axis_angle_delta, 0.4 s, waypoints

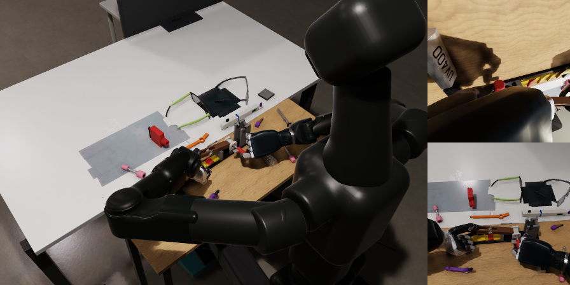R 390 -43 38, 49 34 -81, -12 94 32, 15, tips -30 89 169, -32 130 175, -33 99 117, -52 101 114, -69 103 109. L 444 99 79, 57 -78 -25, -3 29 -96, 15, tips -7 92 172, -7 131 183, 6 98 122, 25 101 123, 44 103 122. Camera -267 552 1054, 55 -39 -74, -58 -81 0

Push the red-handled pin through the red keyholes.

right position: 0.4 0.1 0.1; rotation: -0.96 0.18 -0.20 2.9; gripper: 0.0; thumb: 0.0 0.0 0.0; index: 0.0 0.0 0.0
left position: -0.2 -0.1 0.1; rotation: -0.39 0.89 -0.23 0.9; gripper: 0.0; thumb: 0.0 0.0 0.0; index: 0.0 -0.1 0.0
